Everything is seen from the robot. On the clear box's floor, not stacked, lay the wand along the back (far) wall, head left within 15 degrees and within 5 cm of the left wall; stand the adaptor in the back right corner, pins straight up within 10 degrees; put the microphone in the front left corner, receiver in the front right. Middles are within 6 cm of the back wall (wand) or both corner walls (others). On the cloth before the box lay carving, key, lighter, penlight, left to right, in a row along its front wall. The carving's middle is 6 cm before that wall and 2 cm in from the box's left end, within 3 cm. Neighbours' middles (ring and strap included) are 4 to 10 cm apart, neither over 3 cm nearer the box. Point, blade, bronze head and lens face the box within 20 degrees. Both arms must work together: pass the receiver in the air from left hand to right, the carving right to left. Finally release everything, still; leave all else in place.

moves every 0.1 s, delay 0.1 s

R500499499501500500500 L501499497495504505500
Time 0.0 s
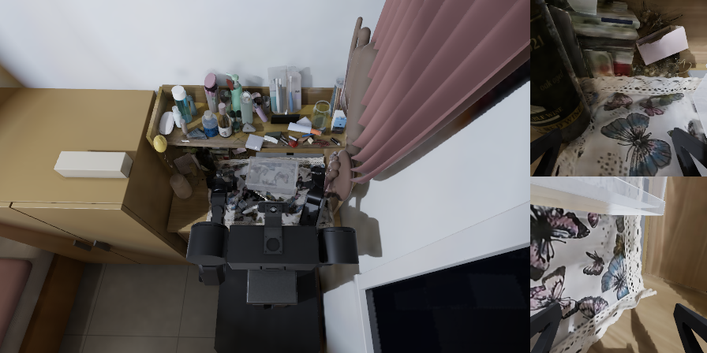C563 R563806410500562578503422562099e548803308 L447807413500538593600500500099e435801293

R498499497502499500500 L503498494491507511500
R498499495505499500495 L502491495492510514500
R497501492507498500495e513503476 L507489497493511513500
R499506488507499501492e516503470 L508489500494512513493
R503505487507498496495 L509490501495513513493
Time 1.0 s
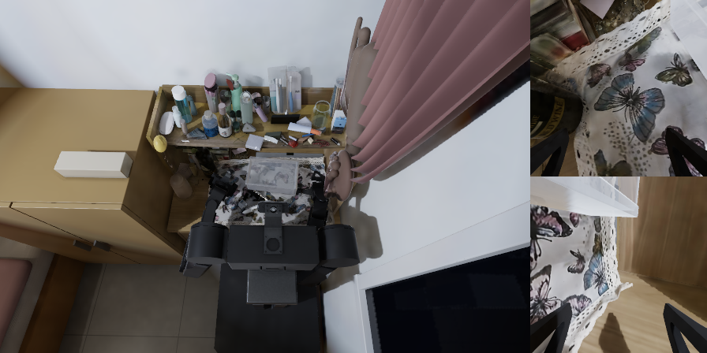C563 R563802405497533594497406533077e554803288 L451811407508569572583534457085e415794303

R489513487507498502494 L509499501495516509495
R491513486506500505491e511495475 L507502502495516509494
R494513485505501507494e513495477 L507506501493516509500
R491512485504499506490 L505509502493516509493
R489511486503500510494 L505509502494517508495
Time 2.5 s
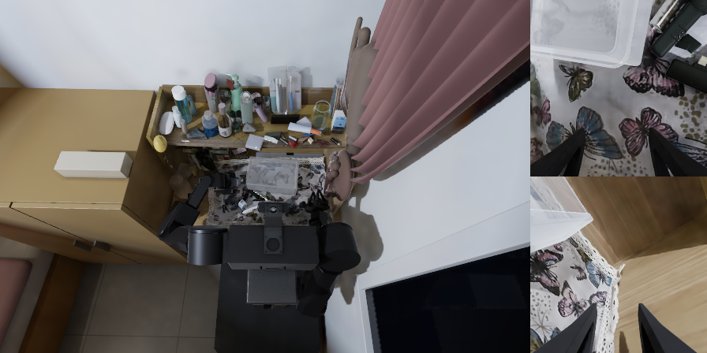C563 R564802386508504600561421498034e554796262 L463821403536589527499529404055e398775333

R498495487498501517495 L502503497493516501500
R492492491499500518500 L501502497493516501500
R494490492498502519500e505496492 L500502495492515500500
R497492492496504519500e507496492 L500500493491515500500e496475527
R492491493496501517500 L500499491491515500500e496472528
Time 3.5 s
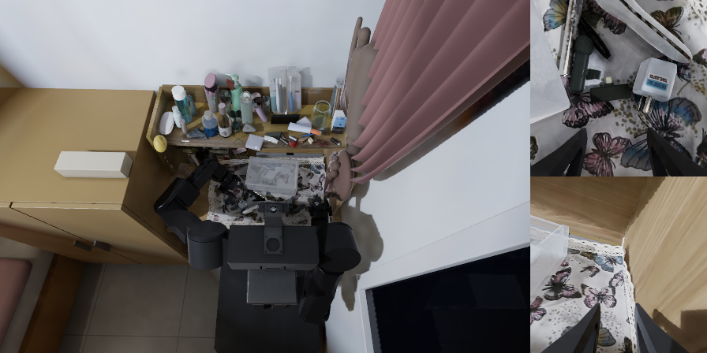C563 R566797380514526595596474493030e556794257 L468818390545585473445503416053e398756355

R489489500499500510500e508501503 L496496494495508499500
R492491501499502509500e510502504 L497499493495508499500
R486494502497499509500 L501497492494509497500e504469521
R486491502498499509500 L499495495496509498500e505467522
R487490503500500508500e508503506 L494496498497507500500
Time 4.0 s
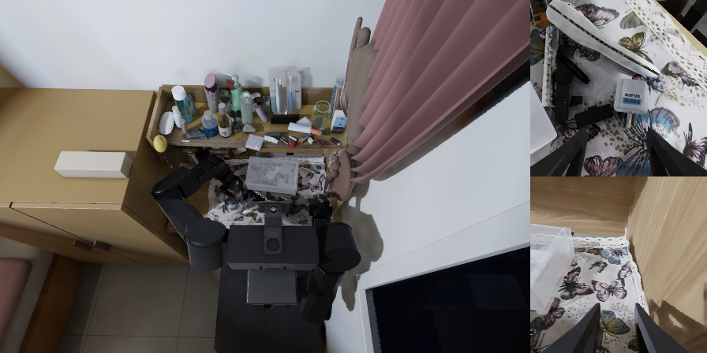C563 R565795379514534593599489489030e557795258 L469815386546578457433499426053e400744365

R488492502500501508500e510502506 L495500495496507498500
R483495502499497507500 L499500493495510495500
R488494502499498507500 L499498496496509495500e511480516
R489494502500498504500 L499499501499505499500e508486511
R490495503e505501504 L499500502
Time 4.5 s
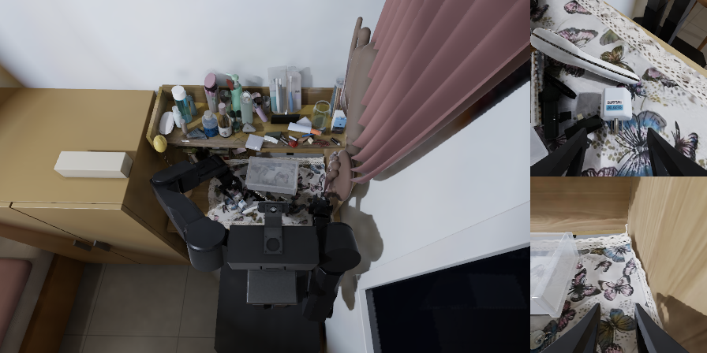C563 R565793379514538592599498486030e559795259 L467815383546571447424499434053e402736370

R491497502e505501503 L502500502
R488498502500497501500 L502500503
R489498502 L502500503
R491497502 L502501503
R495498501 L502500502
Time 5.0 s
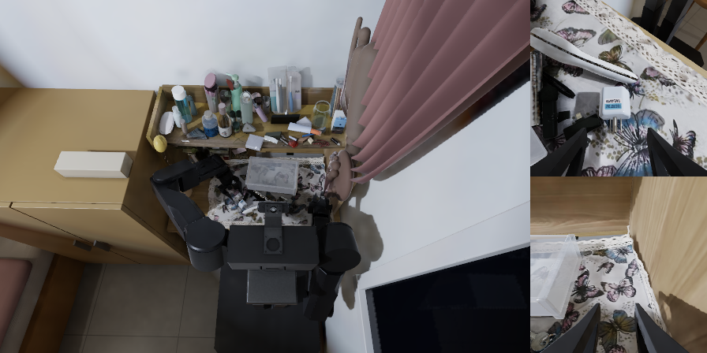C563 R563793379513537592599500486030e560796260 L467815383545571446424499435053e402735371

R498500500
hold
hold
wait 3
L503506495
L507511492500501500500
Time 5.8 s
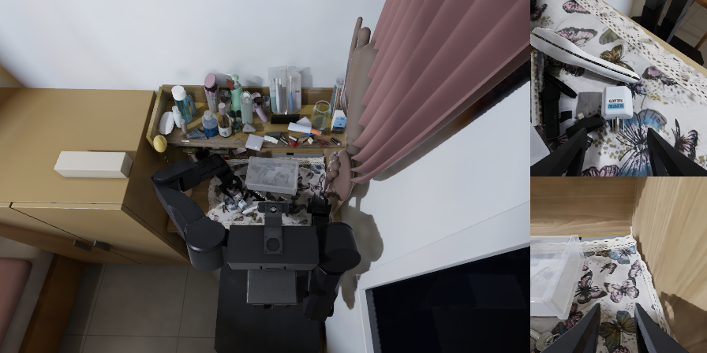C563 R562793379512538592599500487030e560796260 L467815384544573447424499435053e403736371

L508509490
L508511487497501498500
L507512486
L507512487
L506509489
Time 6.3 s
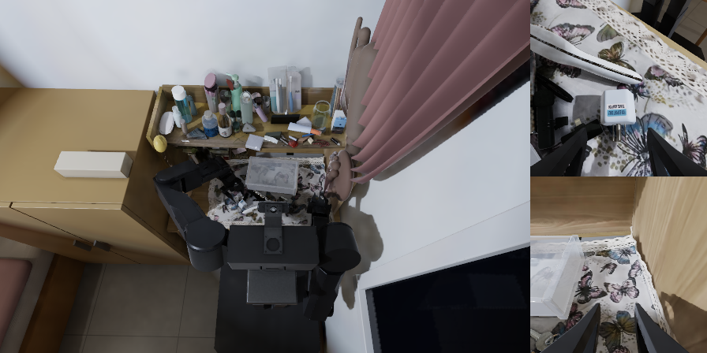C563 R562793379512538592599500487030e560796260 L469819381542573447423498436053e404738371

L507506491
L507506492
L508508490
L506506490e502504500
L506504492e502502501
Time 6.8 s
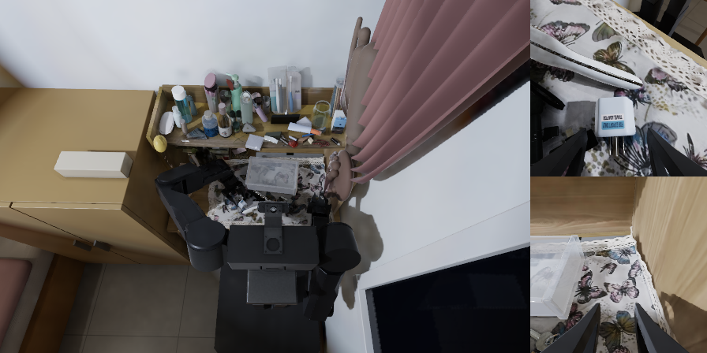C563 R562793379512538592599500487030e560796260 L472821379544572446423499436053e405740371

L502505493
L503503496
L504502496
L503501496
L503501497
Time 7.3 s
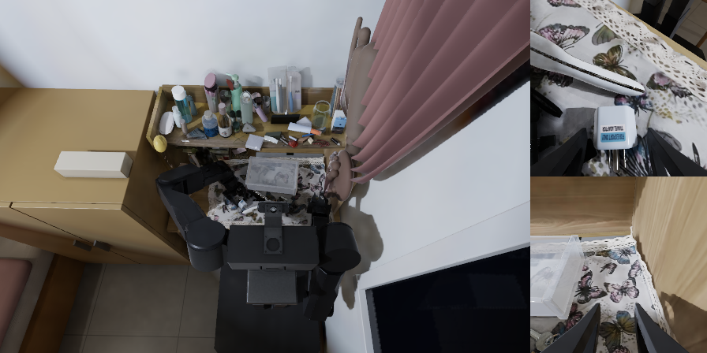C563 R562793379512538592599500487030e560796260 L472822378543572446423498436053e406740371

L503501497
L501501498
L501501498499500500468
L501501498499500500468
L501501498500500500482
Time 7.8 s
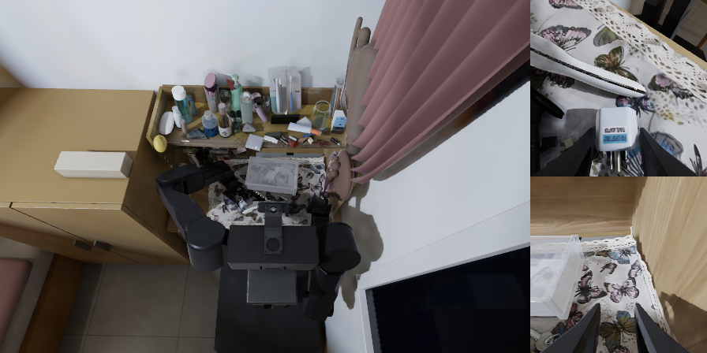C563 R562793379512538592599500487030e560796260 L472822378544572446423499436035e406740371

L500501498500500500488
L499501497500500500488
L499501497499500500488
L499501497
L499501498
hold
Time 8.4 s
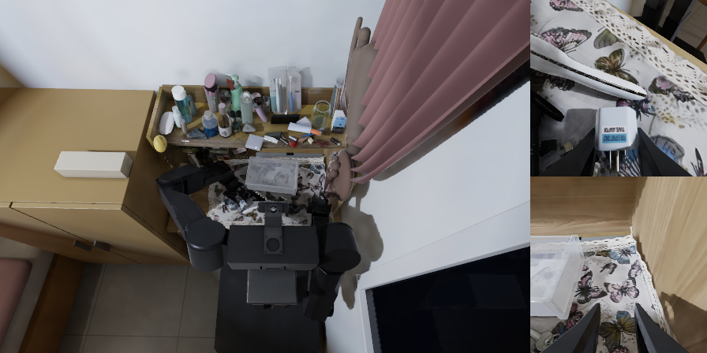C563 R562793379512538592599500487030e560796260 L473822377544571446423499436035e406741371

hold
L501496499
L500492499
L500483499
L501474501
L505469507508505496490
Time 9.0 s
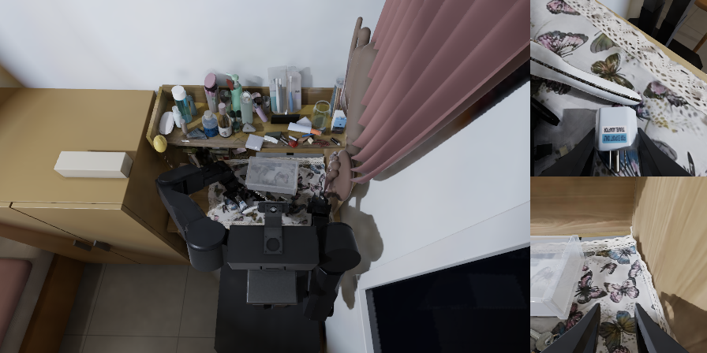C563 R562793379512538592599500487030e560796260 L472820375543570444423496436035e405739371

L509467512515510493490
L512467514519513492490
L512471513518514493490
L513476510517514493490
L513477510517514494490
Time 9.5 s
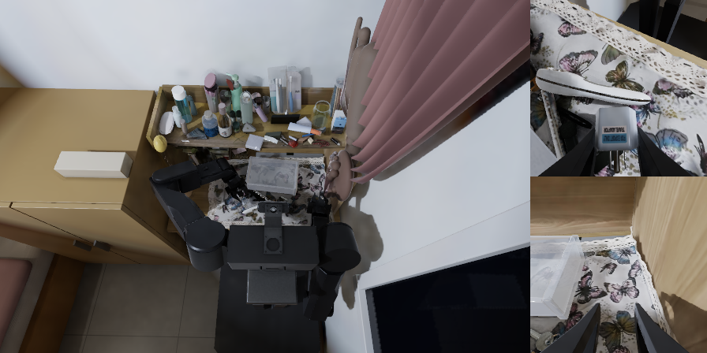C563 R562793379512538592599500487030e560796260 L478810380542579456414520453035e402734371

L511480508516515496490
L511480508516515496490
L513480509516515496490
L514481508515516496490
L514482509515516496490
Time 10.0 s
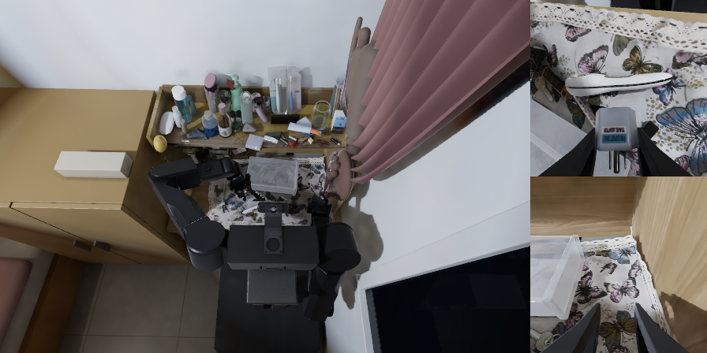C563 R562793379512538592599500487030e560796260 L482805384539586468408535482035e403728373

L517482509516516496490
L519483509515516496490
L519483510515516495490
L520484512515515494490
L520485512515514494490
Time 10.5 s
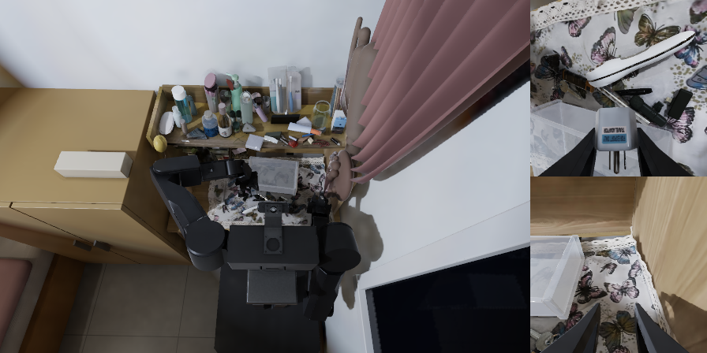C563 R562793379512538592599500487030e560796260 L490800389541589482411544515035e406724376

L522487514516513493490
L525488515515513492490
L525490518515513492490
L525493521516511492490
L523496526516509494490
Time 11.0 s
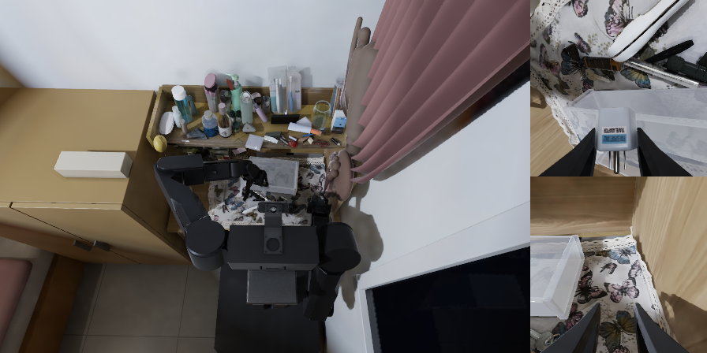C563 R562793379512538592599500487030e560796260 L503796395553585495426549547035e410724378

L523499527516509496490
L524501526517509498490
L524501526517509499490
L524501526517510500490
L523501529518509502490
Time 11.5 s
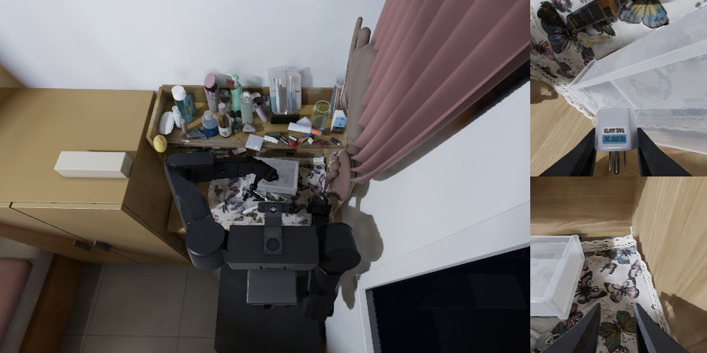C563 R562793379512538592599500487030e560796260 L516797405559580509441536572035e420726383

L523503530518508503490
L523503531519508504490
L521509531519508504490
L520514530517507504490
L512514525512504504490
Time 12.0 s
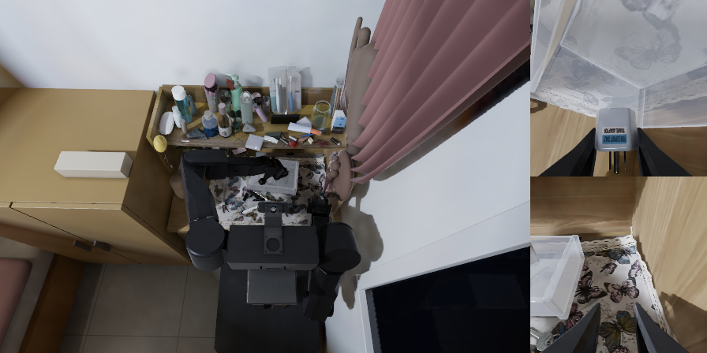C563 R562793379512538592599500487030e560796260 L530803416560576524454508588035e435728387

L507519520509502504490
L504525515507502503490
L503529510505502503490
L501517508503501503490
L499511509502500502490
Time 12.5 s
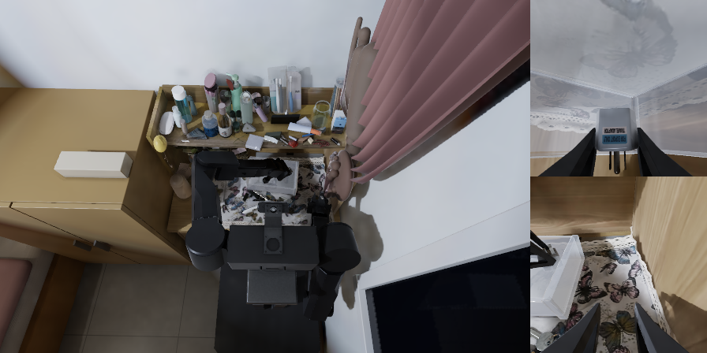C563 R562793379512538592599500487030e560796260 L532813419559576528457500590034e443732388

L499509510503499501490
L499513507502500502490
L500513503
L500508506
L499506508503499502490
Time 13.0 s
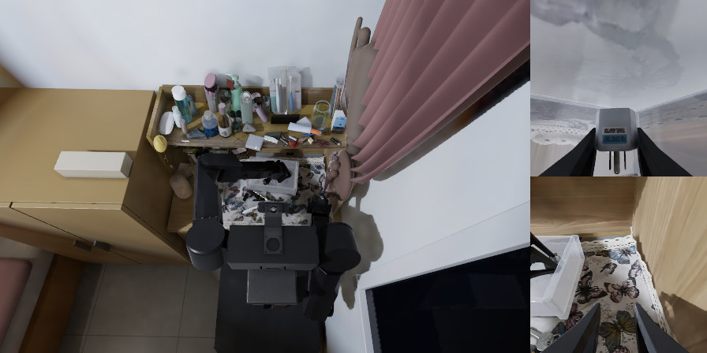C563 R562793379512538592599500487030e560796260 L533818420559575529457499590034e445735388

L499506506
L500507504
L499507504e502507498
L498504506e500505499
L498504505
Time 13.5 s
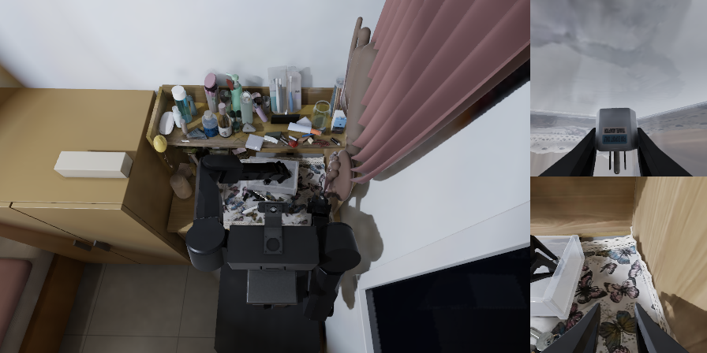C563 R562793379512538592599500487030e560796260 L534821421559575530457497590034e446737387

L497502505
L497502504500500501522
L497502504500500501522
L497502505501499501517
L498498505
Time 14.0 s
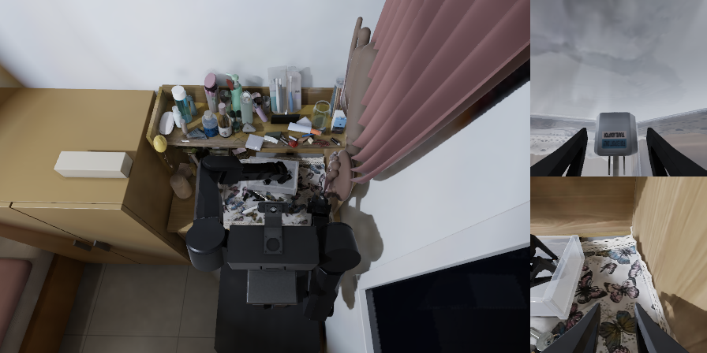C563 R562793379512538592599500487030e560796260 L533822421559575530457498590055e446738387

L500498502
L500498502
L500498502
L500498502
L500498502
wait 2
L495488498
L490477497500500499500
L491457498499501492500
L489447505499500486500
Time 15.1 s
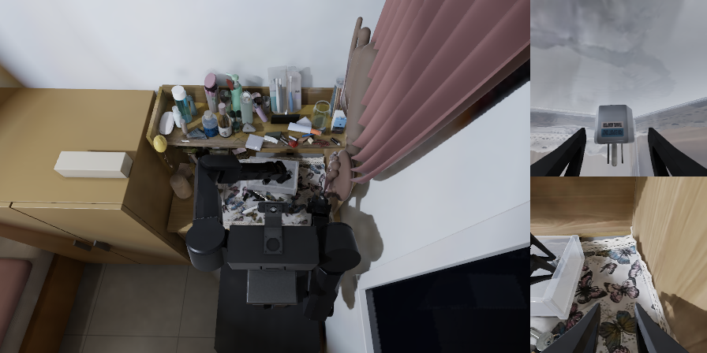C563 R562793379512538592599500487030e560796260 L530817420559575530457498590055e442736387

L496449513500500481494
L503458516499500479494
L503472514495495482493
L497481517492490484500
L492489508490488487500
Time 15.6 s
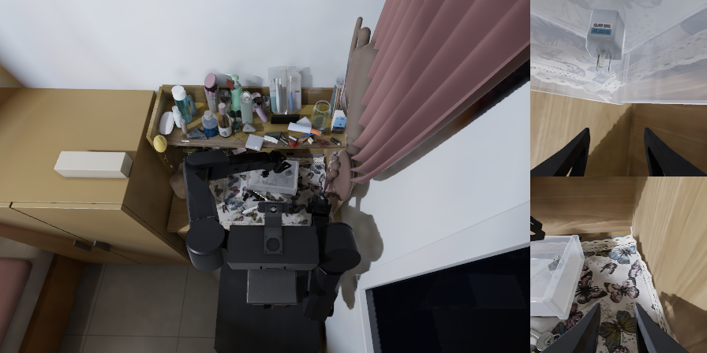C563 R562793379512538592599500487030e560796260 L531796427579553530454519587047e431733385

L487497503487486490500
L490495495486487490500
L496491489487489489500
L498492485487489489495
L495494485486489490495
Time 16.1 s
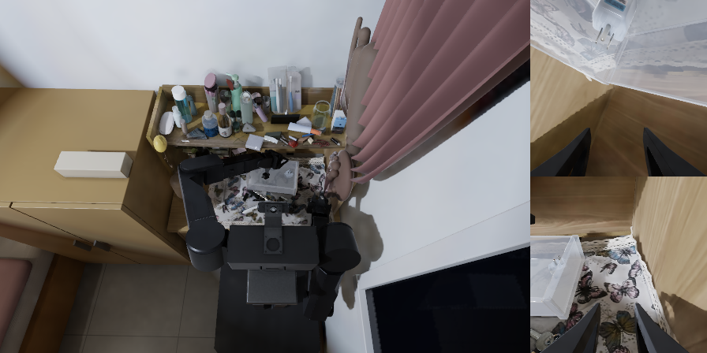C563 R562793379512538592599500487030e560796260 L526795429578549539440542568044e425738382

L495493484486489490500
L495492485487488490500
L495492484487489490500
L495494483487489490500
L494493484488488490500
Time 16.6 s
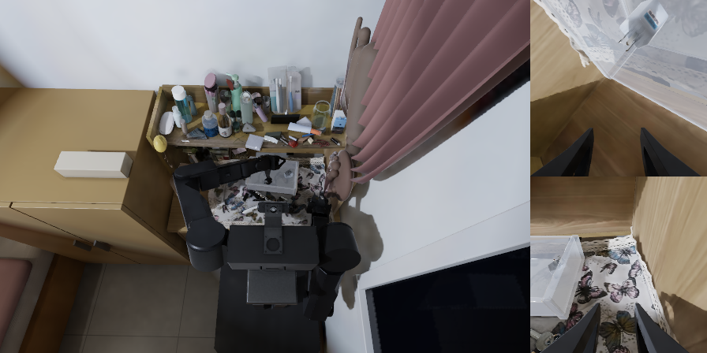C563 R562793379512538592599500487030e560796260 L522794426574549546434564540042e418744377

L494493484488488490500
L494493483488489489495
L494493484488488489495
L492495484488488489500
L493494484489488489500
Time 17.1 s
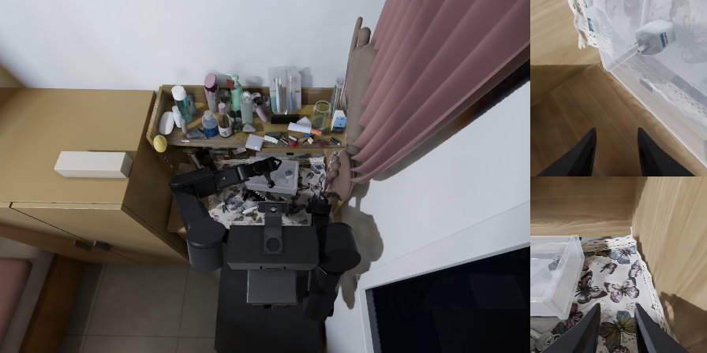C563 R562793379512538592599500487030e560796260 L517793421569548554440580505037e413752370

L491495484489488489500
L492494484489488489500
L491495484489488489500
L492494484489488488500
L489496484489488488500e492524474
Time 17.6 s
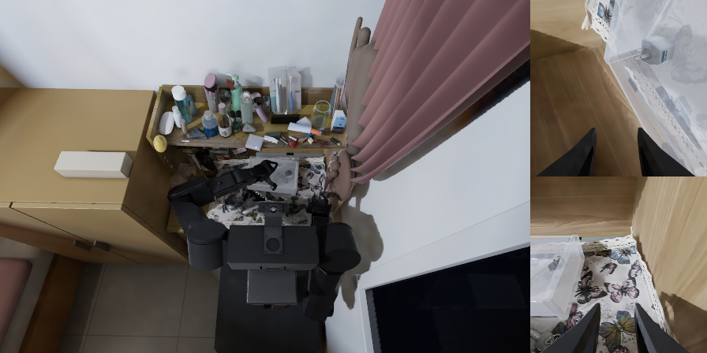C563 R562793379512538592599500487030e560796260 L513793417564548560455587477037e410761362

L489496485490488488500e492524473
L488497484489488488500
L488496485490488489500
L486496485490487489500
L487498484490488488500
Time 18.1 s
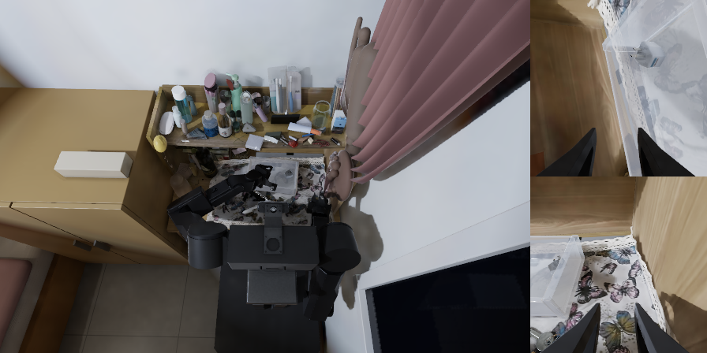C563 R562793379512538592599500487030e560796260 L507794411557550565479585452037e407771351

L486498483490488488495
L485499483490488488495
L484499483490488489500
L483502482489488489500
L482501482490487489500
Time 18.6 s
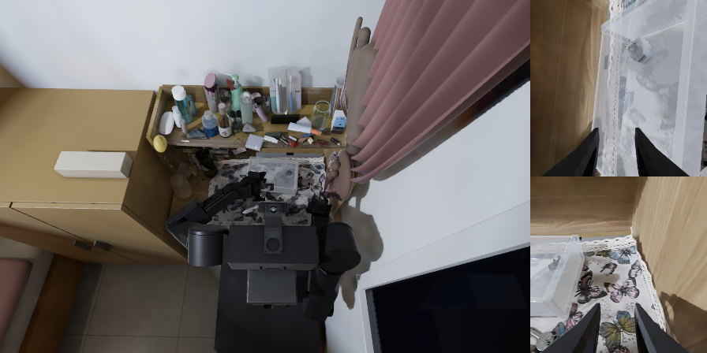C563 R562793379512538592599500487030e560796260 L500797405552553567508575434032e405778338

L481503481489487490500
L481505479489488491500
L480505480489487491500
L478507478488487492500
L477509478487488493500
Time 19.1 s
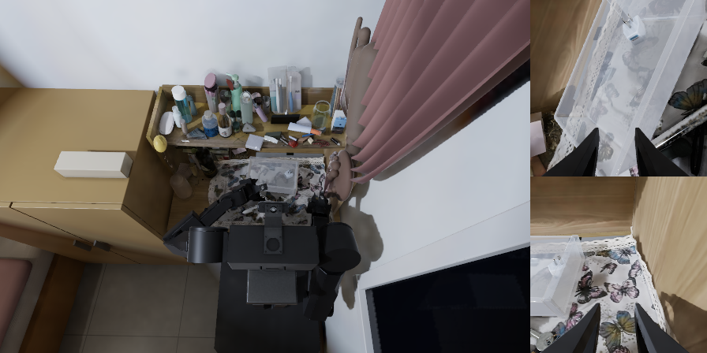C563 R562793379512538592599500487030e560796260 L490803396543562566535555425032e402783324

L477509479488488493500
L477508481489487494500e496505467
L480508480488486493500e499506467
L483506482490485492500
L493500489495492494500
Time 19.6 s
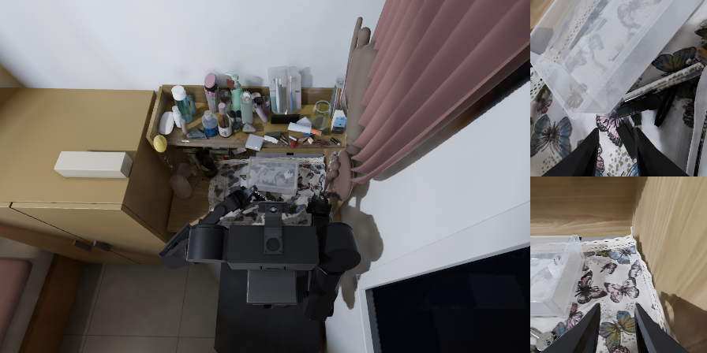C563 R562793379512538592599500487030e560796260 L478810388533572561559534427032e401785311

L496500489495492493500
L493499491494489492500
L495500489495492494500
L496499491496492494500
L496497494496490493500
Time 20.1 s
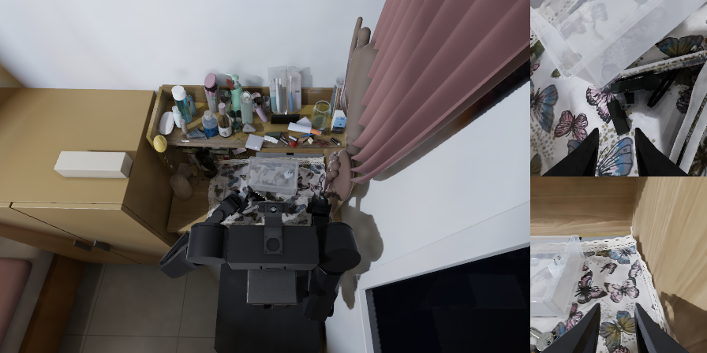C563 R562793379512538592599500487030e560796260 L474814384530576558573521435032e403787303

L497499493496490493500
L500497494498494495500
L499497495498492494500
L497497495497489492500
L499498493496490492500
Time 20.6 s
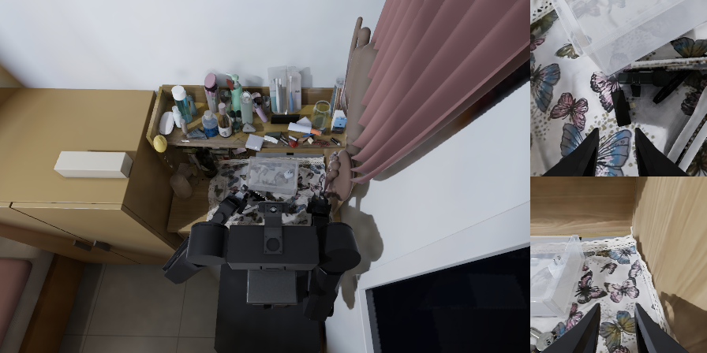C563 R562793379512538592599500487030e560796260 L472816383527577558583511446032e406790298

L500497495497488491500
L500496498497485489500
L502496497498491492500
L502495497500497497500
L499494499
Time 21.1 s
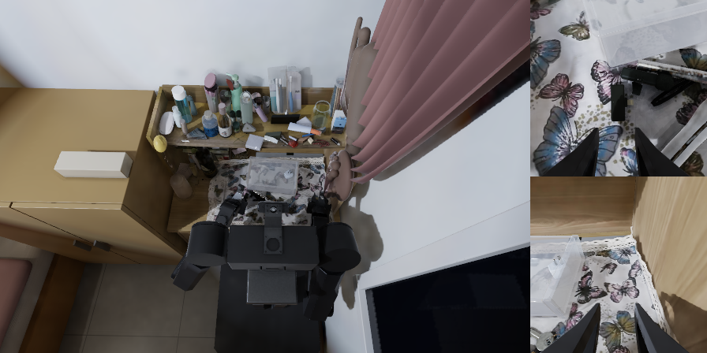C563 R562793379512538592599500487030e560796260 L472817382526578557592499460032e413793293

L499494499
L498494499
L498494499
L499495499
L499497499
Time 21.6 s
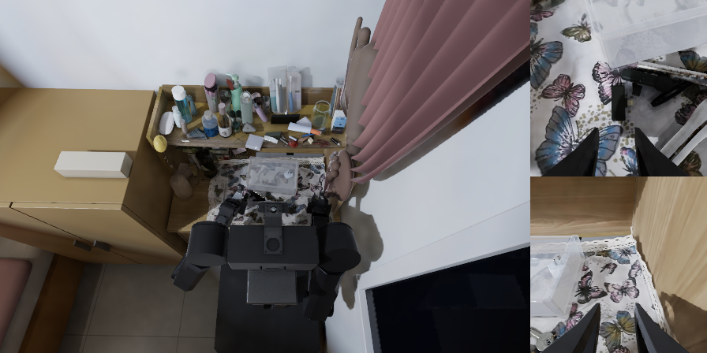C563 R562793379512538592599500487030e560796260 L472816382526577558592499460032e413793292

hold
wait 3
L501503501
L502506502
L502509503
L502512503
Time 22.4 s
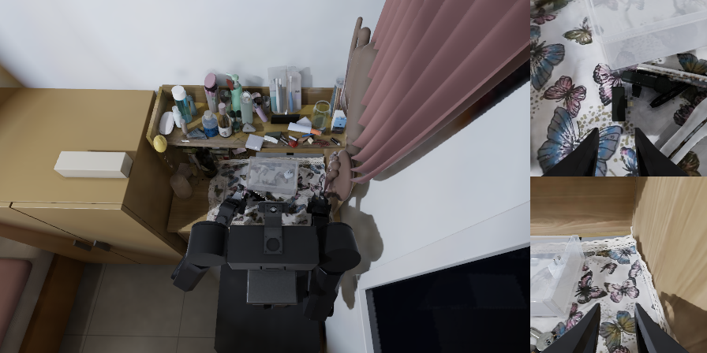C563 R562793379512538592599500487030e560796260 L472815382526576559592499460032e413793292

L501513503
L502513504
L503512505
L503513505
L504513504
